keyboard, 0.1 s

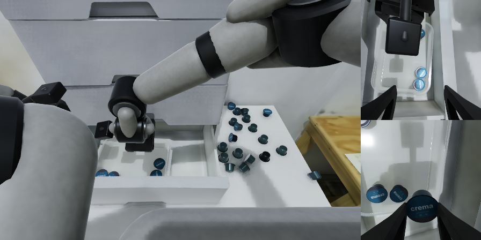R -107 425 325, -7 93 35, 0 -35 93, 35. L -259 330 268, 61 79 0, 0 0 -100, 56. Base. Camera 589, 0 72 70, 100 0 0

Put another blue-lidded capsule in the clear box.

R> d2 f9 w3 x2 L> x1
